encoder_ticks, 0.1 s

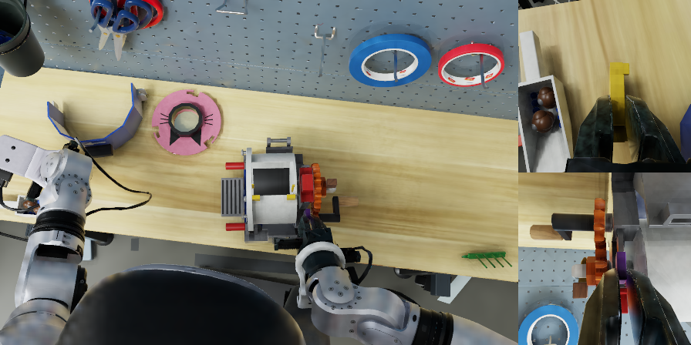R joints -26 -56 66 -39 -107 -10 63, 203 -79 133, 65 15 -75, -19 98 3, 6. L joints -27 27 6 42 -69 -2 55, 240 373 43, 12 62 -77, 98 -18 0, 10. Camera 105 -19 811, 23 3 -97, 14 -99 0
1750,1413,2799,1606,830,1938,2765,6,1745,2350,2112,2530,1261,2022,2679,10

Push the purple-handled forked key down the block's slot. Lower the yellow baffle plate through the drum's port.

1751,1413,2799,1606,830,1938,2765,20,1745,2350,2112,2530,1261,2022,2679,0
